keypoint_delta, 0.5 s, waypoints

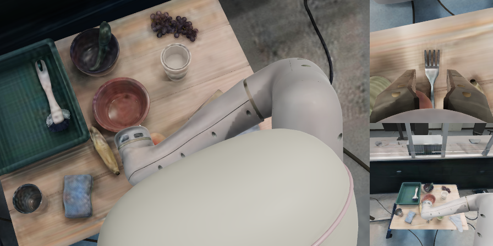R -99 1232 233, -1 100 2, -98 0 -21, 49. Camera 1277, 0 96 29, 100 0 0

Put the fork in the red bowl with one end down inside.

R500537501496501499505501501
